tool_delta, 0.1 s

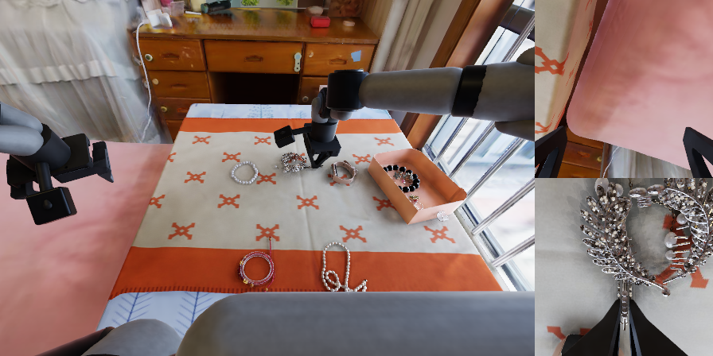R 126 424 452, -1 100 0, -8 0 100, 7. L -340 332 295, -10 97 23, -90 1 -44, 89. Base. Camera 438, 0 73 69, 100 0 0

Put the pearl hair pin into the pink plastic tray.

R498499500500500500494 L500500500500500500500 B500500500
